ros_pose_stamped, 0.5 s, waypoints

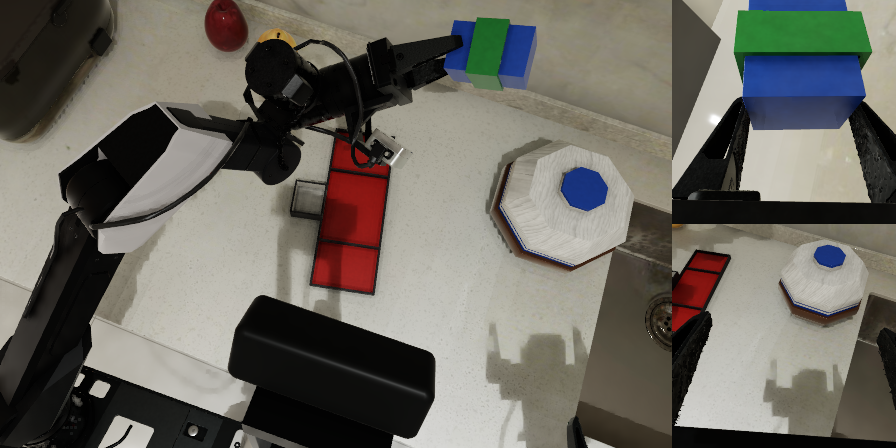R 185 -285 301, 91 29 -29, 29 -96 -3, 101. L 489 -22 355, 37 -83 42, 41 -25 -88, 58. Camera 156 0 781, 27 8 -96, 32 -95 1
right_pose: {position: {x: 0.1846, y: -0.2847, z: 0.3011}, orientation: {x: -0.797, y: -0.112, z: -0.585, w: 0.100}}
right_gripper: {position: 0.1010}
left_pose: {position: {x: 0.4893, y: -0.0217, z: 0.3554}, orientation: {x: -0.041, y: 0.539, z: -0.791, w: 0.287}}
left_gripper: {position: 0.0582}

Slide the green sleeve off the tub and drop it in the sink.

right_pose: {position: {x: 0.2234, y: -0.2616, z: 0.3423}, orientation: {x: -0.780, y: -0.159, z: -0.585, w: 0.154}}
right_gripper: {position: 0.0953}
left_pose: {position: {x: 0.4850, y: -0.0199, z: 0.3762}, orientation: {x: 0.035, y: 0.514, z: -0.786, w: 0.342}}
left_gripper: {position: 0.0441}
